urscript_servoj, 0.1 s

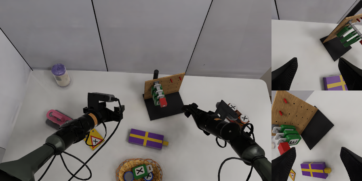R joints 8 93 -50 47 17 2, 391 -193 150, 56 34 -76, -36 -73 -59, 87. L joints -21 100 -50 55 -12 -72, 411 119 158, 66 -42 -62, -27 -90 33, 80. Camera 76 8 942, 46 3 -89, 5 -100 -1
servoj([0.1387, 1.6299, -0.8714, 0.8251, 0.2993, 0.0386]) # right
rq_move(32) # right
servoj([-0.3646, 1.7391, -0.8739, 0.9566, -0.2147, -1.2576]) # left
rq_move(51) # left

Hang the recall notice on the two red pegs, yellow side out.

servoj([-0.0143, 1.6971, -0.9483, 0.8208, 0.4980, 0.1894]) # right
rq_move(30) # right
servoj([-0.4303, 1.6797, -0.8170, 0.8713, 0.0428, -1.3780]) # left
rq_move(34) # left
